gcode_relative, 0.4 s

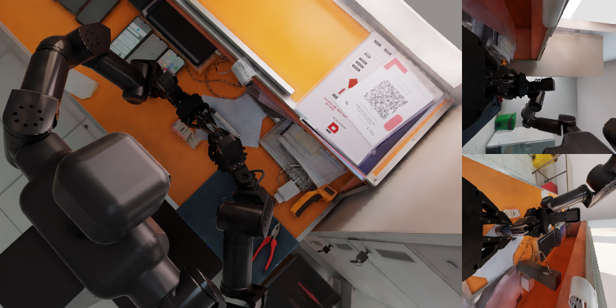R 332 34 138, 22 83 -51, 96 -26 -1, 25. L 332 46 180, 4 -98 22, -100 -4 -1, 7. Camera 173 -193 1317, 13 13 -98, 72 -69 0

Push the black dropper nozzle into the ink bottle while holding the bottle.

T1 G91 G1 X-0.2 Y0.1 Z2.2 A0.0 B0.0 C0.0 S0.0
T2 G91 G1 X-0.4 Y0.1 Z-2.5 A0.0 B0.0 C0.0 S0.0
